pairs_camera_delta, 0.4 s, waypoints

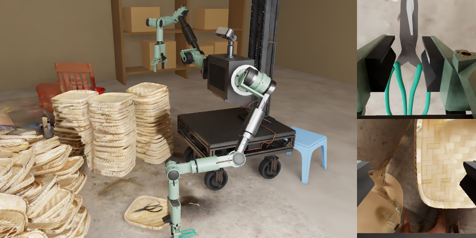R -140 -354 2285, -4 90 44, -62 33 -72, 74. L -18 550 1492, 1 93 36, -29 -34 89, 24. Camera 1094, 0 -94 -34

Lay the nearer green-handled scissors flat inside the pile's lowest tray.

R: position x=+1 y=+1 z=+2 rotation rx=+0.3 ry=+0.0 rz=-0.2 grip=+1 | L: position x=-114 y=-60 z=+146 rotation rx=-0.5 ry=-6.0 rz=-2.1 grip=-24
